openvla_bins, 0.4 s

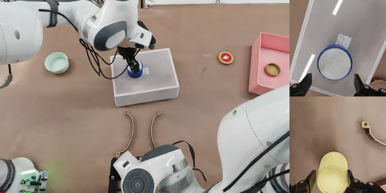R -18 313 725, -2 35 94, 1 -94 35, 59. L -66 -135 805, 0 38 93, 48 81 -33, 77. Camera 867, 0 -37 -93

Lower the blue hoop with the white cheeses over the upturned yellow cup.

129 124 120 128 128 128 213 132 133 145 129 131 136 255
